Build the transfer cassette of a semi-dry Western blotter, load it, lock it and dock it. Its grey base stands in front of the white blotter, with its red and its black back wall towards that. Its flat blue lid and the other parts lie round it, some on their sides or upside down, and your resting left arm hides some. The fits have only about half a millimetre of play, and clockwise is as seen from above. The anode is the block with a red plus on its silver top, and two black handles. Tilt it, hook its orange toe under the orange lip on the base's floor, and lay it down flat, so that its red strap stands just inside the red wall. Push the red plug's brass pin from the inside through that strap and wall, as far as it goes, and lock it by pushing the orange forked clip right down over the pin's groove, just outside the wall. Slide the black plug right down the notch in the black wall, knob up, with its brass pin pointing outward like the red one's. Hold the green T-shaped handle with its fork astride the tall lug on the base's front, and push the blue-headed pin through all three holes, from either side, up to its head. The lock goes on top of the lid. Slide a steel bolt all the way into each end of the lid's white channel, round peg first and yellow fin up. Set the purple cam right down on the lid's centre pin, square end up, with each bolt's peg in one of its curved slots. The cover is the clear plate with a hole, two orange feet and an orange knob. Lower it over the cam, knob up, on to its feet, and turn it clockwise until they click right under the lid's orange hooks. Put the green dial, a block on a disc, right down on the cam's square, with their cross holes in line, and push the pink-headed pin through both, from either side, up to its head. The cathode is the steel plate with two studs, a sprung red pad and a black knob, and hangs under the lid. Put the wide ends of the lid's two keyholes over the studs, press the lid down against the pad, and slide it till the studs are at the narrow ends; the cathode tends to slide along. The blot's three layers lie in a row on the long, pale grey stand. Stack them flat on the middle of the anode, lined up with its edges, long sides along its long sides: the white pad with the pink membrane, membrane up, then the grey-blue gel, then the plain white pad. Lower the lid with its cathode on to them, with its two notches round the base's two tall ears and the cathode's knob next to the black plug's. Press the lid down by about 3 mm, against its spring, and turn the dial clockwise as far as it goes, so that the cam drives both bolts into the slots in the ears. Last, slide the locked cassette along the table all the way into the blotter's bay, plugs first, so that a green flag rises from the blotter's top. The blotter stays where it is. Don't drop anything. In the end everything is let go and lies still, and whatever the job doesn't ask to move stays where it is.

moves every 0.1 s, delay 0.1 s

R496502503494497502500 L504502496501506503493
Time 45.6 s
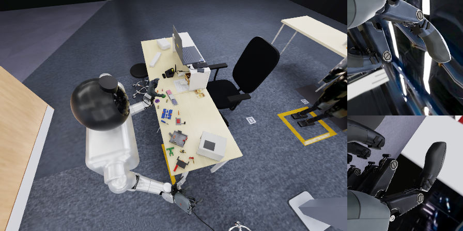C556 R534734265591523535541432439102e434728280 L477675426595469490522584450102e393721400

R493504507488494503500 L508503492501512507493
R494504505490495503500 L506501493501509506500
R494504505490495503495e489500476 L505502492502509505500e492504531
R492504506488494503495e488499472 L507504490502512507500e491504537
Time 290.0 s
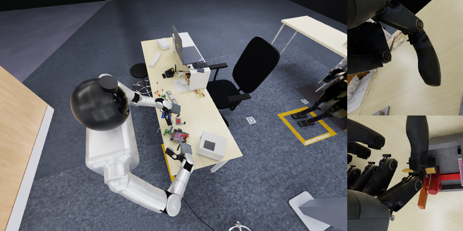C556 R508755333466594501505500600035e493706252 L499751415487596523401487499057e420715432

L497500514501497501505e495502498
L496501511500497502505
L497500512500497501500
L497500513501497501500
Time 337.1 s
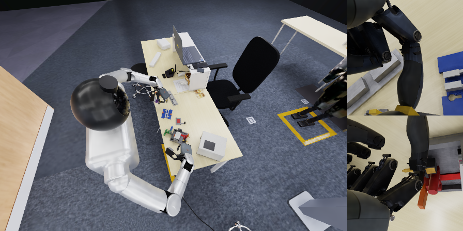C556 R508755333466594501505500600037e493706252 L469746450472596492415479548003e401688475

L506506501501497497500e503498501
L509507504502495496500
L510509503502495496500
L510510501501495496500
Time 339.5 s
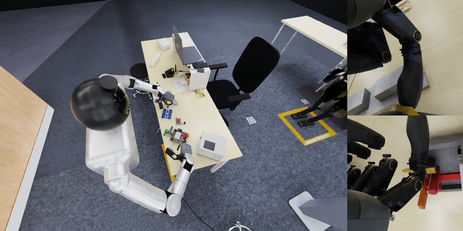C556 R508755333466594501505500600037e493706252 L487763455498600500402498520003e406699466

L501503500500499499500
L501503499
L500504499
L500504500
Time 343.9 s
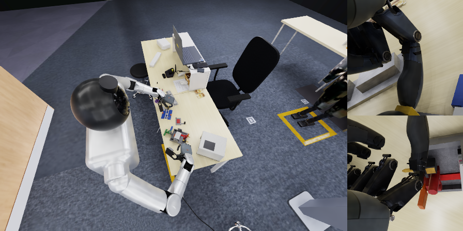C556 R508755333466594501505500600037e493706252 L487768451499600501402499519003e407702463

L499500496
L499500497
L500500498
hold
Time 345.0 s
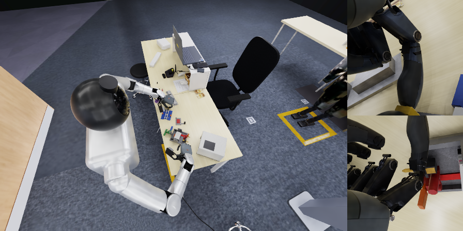C556 R508755333466594501505500600037e493706252 L487769449500600501402499520003e406702462

L499500496
L499500496
L499500497
hold
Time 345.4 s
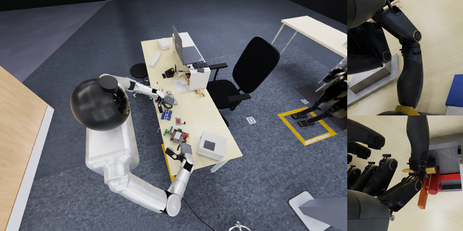C556 R508755333466594501505500600037e493706252 L486769448500600501402500520003e406703462

hold
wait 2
L499500498500501500500
L499500497
L500500497500501500500
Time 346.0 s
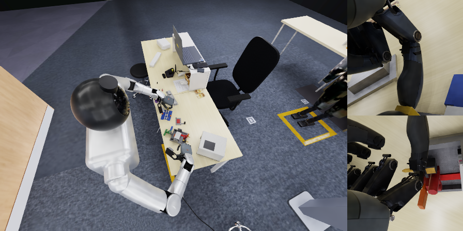C556 R508755333466594501505500600037e493706252 L486768447500600501402500521003e406703462

L500500498
L500500498
L500500497
L499500496
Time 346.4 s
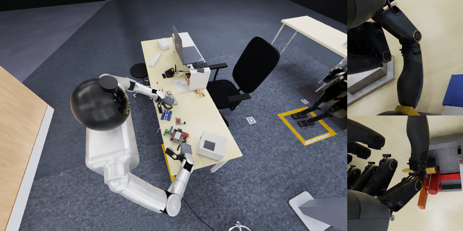C556 R508755333466594501505500600037e493706252 L486769446500600501402500521003e406703462

L499500497
hold
hold
hold
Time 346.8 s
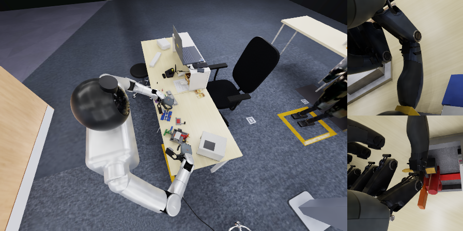C556 R508755333466594501505500600037e493706252 L486769445500600501402500521003e405703462

hold
L500500500500501500524
L500500500500501500524
L500500501500500500513
L501500501500500500506
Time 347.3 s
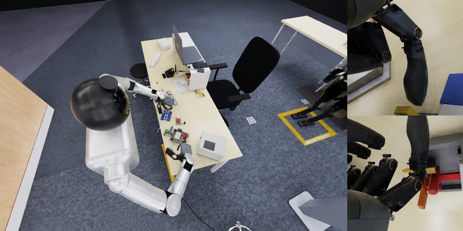C556 R508755333466594501505500600037e493706252 L486769445500600500402500522016e405703462

L501500501500500500505
hold
hold
L501499505
L502498511
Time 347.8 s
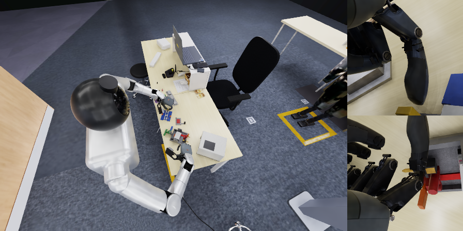C556 R508755333466594501505500600037e493706252 L486769445500600500403500522017e406703462

L503498515
L502498511
L501499505
L501499502
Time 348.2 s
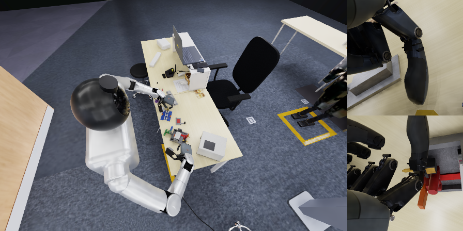C556 R508755333466594501505500600037e493706252 L486768449500600501403499523017e407702463

L500499502500499500479
L500499501500499500479
hold
hold
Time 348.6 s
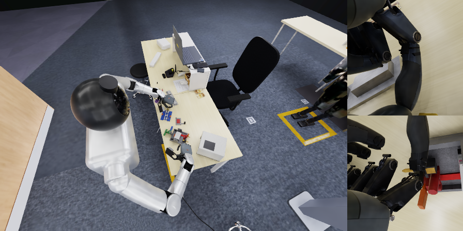C556 R508755333466594501505500600037e493706252 L487768449500600501402500522000e407702463

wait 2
L499500496
L498500491
L498500493
L498501493
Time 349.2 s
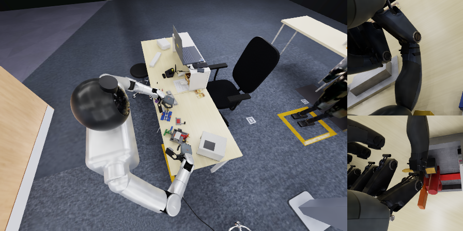C556 R508755333466594501505500600037e493706252 L486768448500600501402500522000e406702463

L498501492
L498501492
L499500491
L499500491
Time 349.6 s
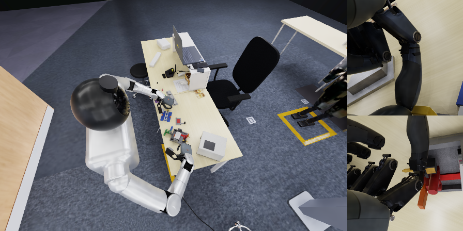C556 R508755333466594501505500600037e493706252 L486768445500600501402500521000e405703462

L498501491
L498501493
L498501493
L499501493
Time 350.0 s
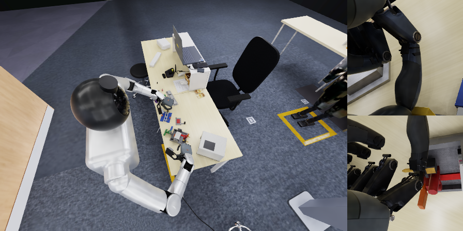C556 R508755333466594501505500600037e493706252 L485768443500600501402500521000e404703462

L499501493
L498501493
L498501493
L499502494
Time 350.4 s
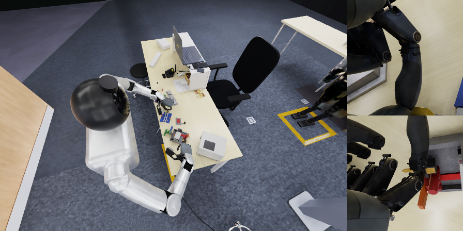C556 R508755333466594501505500600037e493706252 L485768442500600501402500521000e404704462

L499502494
L498502494
L498502494
L498502494
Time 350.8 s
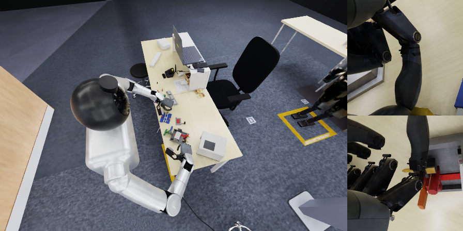C556 R508755333466594501505500600037e493706252 L485768440500600501402500521000e404704461

L498501494
L498501494
L498502494
L498502494
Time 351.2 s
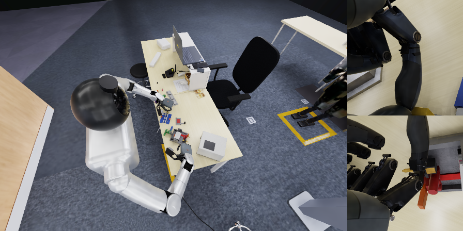C556 R508755333466594501505500600037e493706252 L485768439500600501402500521000e404704461

L498502494
L499502495
L499502497
L499501497
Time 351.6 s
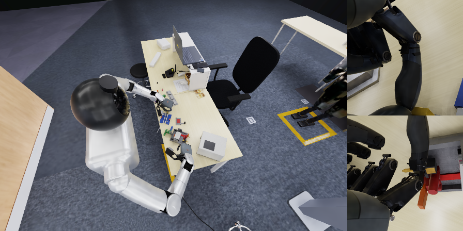C556 R508755333466594501505500600037e493706252 L484768438500600501402500521000e404705461

L499501498
L499501498
L499501498
L499501498
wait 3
L499501497
L498501495
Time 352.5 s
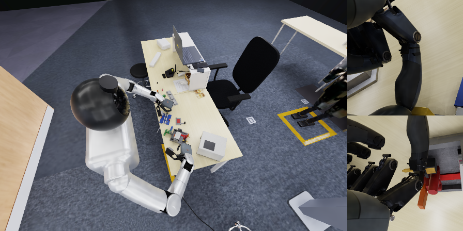C556 R508755333466594501505500600037e493706252 L484768437500600501402500521000e404705461

L498501494
L498501494
L498501494
L497501494
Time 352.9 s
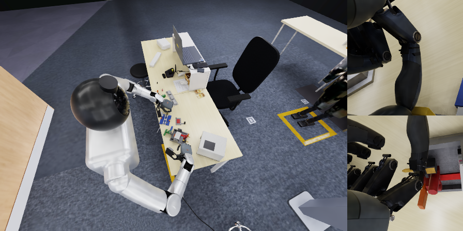C556 R508755333466594501505500600037e493706252 L484768435500600501402500521000e403705460

L498501496
L498501496
L498501496
L498501496
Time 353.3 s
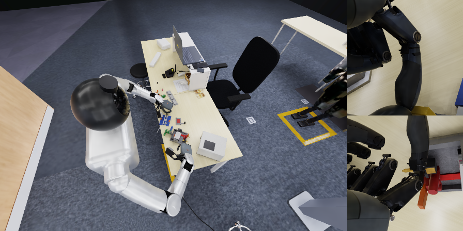C556 R508755333466594501505500600037e493706252 L484768434500600501402500521000e403706460

L498501496
L498501496
L499501496
L499501497
